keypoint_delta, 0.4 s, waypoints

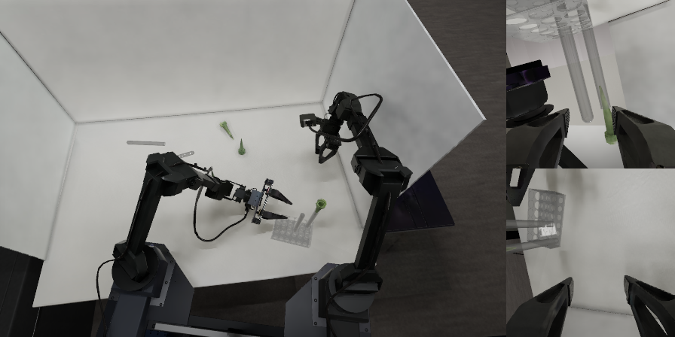R 246 811 503, -24 88 -41, 4 43 90, 51. L 125 852 320, 95 15 -29, 32 -23 92, 41. Camera 990, 2 87 49, 100 -2 0

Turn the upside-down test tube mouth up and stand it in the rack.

R500500500500498496501502504 L519526478500520514504490499
